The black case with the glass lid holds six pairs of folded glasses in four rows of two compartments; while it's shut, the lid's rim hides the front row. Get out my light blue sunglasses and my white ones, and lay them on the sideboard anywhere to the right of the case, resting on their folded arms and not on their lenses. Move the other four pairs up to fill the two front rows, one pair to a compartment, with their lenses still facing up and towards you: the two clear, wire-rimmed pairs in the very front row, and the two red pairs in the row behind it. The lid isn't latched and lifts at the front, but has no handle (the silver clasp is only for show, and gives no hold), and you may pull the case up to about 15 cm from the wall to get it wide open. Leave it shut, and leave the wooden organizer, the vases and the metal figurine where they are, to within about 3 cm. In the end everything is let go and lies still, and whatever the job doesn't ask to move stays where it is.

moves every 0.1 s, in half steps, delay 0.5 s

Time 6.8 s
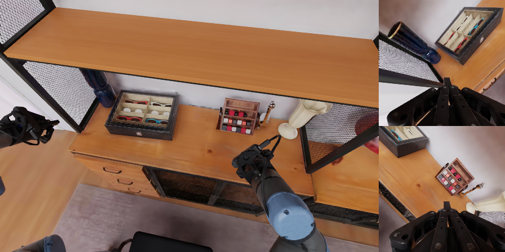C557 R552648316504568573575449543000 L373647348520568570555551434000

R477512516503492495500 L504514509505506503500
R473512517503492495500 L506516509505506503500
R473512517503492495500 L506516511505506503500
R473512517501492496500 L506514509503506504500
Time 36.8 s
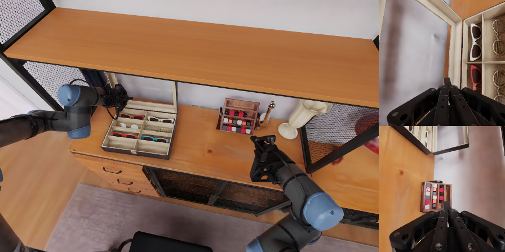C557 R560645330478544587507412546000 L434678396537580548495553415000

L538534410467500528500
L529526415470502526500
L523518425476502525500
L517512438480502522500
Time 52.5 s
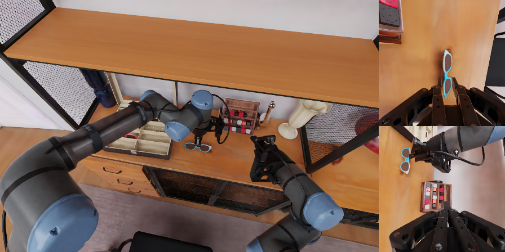C557 R560645330478544587507412546000 L512695350499600500486500401024

L500494500
L500492502
L500492502
L470492524
L386492576
L281494625
L212494638
L306494582
L331496555
L382498532
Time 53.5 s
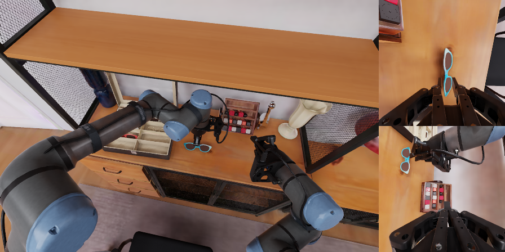C557 R560645330478544587507412546000 L505695354499600500486500401024

L397498527
L477496506
hold
hold
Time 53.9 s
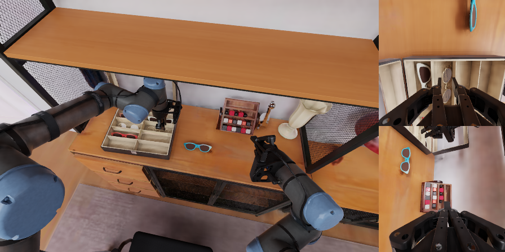C557 R560645330478544587507412546000 L467695372499600500485500401024

hold
hold
hold
hold
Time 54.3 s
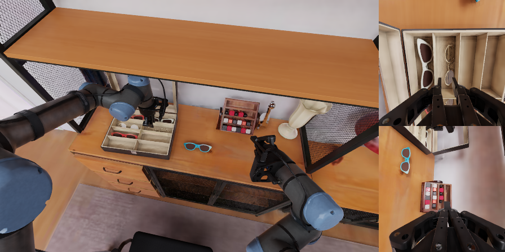C557 R560645330478544587507412546000 L454694375500600500486500401024

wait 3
L508504499
L516506497
L524510496
L521516494
L513512496
L512512498
L514510497
L516512497
L508514499
L502518500
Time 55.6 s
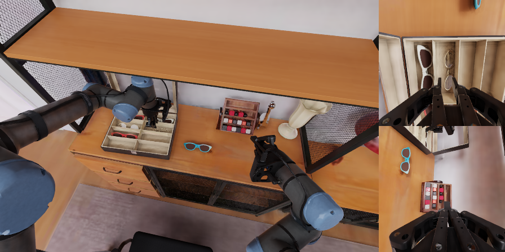C557 R560645330478544587507412546000 L458695375500600500486500401024

L500520500
L498520498
L498518498
L498518498
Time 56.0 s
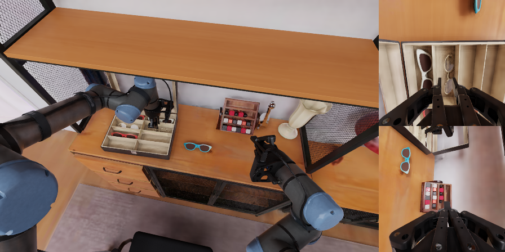C557 R560645330478544587507412546000 L460696374500600500486500401024

L500518498
L500516498
L498516498
L498514498
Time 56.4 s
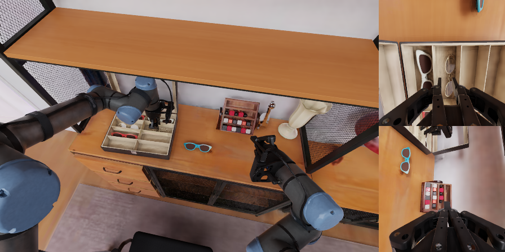C557 R560645330478544587507412546000 L460699374500600501486501401024

L498514498
L500512498
L500512498
L498514498
